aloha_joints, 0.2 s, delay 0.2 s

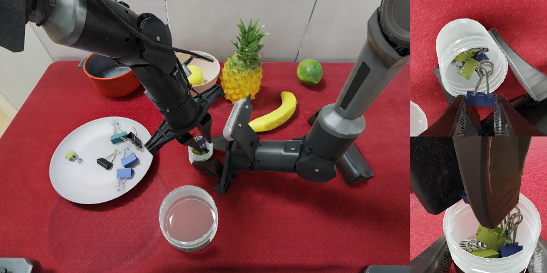R joints 29 131 -34 -41 -64 -3, 266 -8 26, 30 85 -44, 94 -34 -1, 51. L joints -40 113 -68 -25 39 -63, 258 -5 85, -1 -34 -94, 64 -72 25, 19. Camera -2 -22 458, 59 2 -81, 2 -100 -1
[-0.702, 1.964, -1.185, -0.438, 0.678, -1.107, 0.19, 0.507, 2.281, -0.592, -0.721, -1.121, -0.049, 0.51]

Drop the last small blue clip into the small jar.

[-0.700, 1.967, -1.189, -0.442, 0.682, -1.114, 0.34, 0.507, 2.281, -0.592, -0.721, -1.121, -0.049, 0.47]
